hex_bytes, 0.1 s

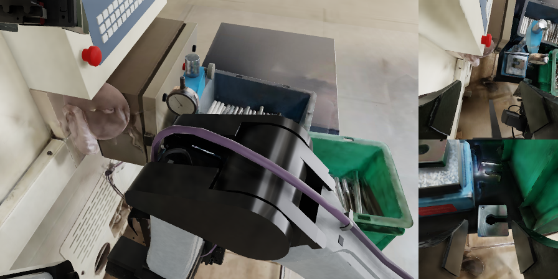R 12 588 323, 34 26 91, 94 1 -35, 63. L -192 190 369, 7 58 81, 100 -2 -7, 87. Camera 617, 2 73 68, 100 -3 0

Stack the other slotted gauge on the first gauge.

7F67EF7FE800800800435800800800800800800000
